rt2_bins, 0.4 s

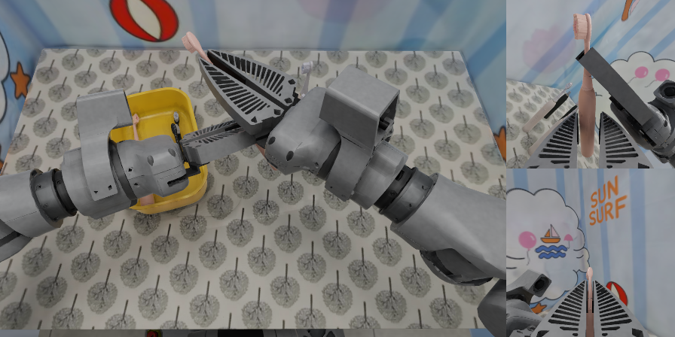R 447 -25 284, 75 67 1, 67 -75 -5, 9. L 396 -76 217, 25 -96 -8, -66 -23 72, 38. Base. Camera 177 -28 580, 40 -7 -91, -16 -99 1

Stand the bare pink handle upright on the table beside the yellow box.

0 129 129 129 128 128 128 255 128 129 127 129 128 128 255 128 128 128
